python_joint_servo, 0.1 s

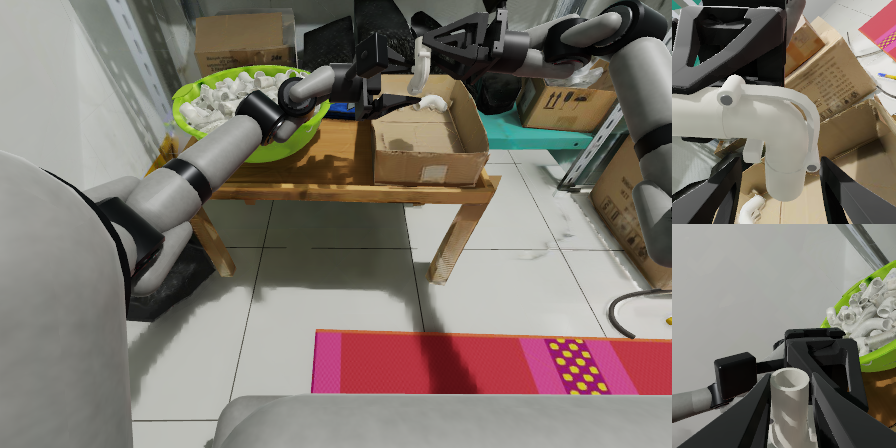R joints -42 25 -1 -82 58 67 -67, 604 -77 231, 8 99 6, 72 -2 -70, 25. L joints -41 23 -32 -81 14 -31 -49, 602 -63 173, 13 -99 -7, -70 -5 -71, 49. Torso joints 0. Base. Camera 66 59 399, 70 0 -72, 0 -100 0
right.servo_j([-0.726, 0.440, -0.022, -1.433, 1.013, 1.168, -1.163])
right.gripper.move(0.025)
left.servo_j([-0.716, 0.405, -0.554, -1.410, 0.249, -0.534, -0.862])
left.gripper.move(0.049)
torso.move(0.000)
base.move(0.000, 0.000, 0.000)

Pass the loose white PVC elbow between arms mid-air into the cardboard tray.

right.servo_j([-0.730, 0.452, -0.037, -1.433, 0.999, 1.168, -1.177])
right.gripper.move(0.014)
left.servo_j([-0.716, 0.412, -0.553, -1.410, 0.253, -0.534, -0.862])
left.gripper.move(0.050)
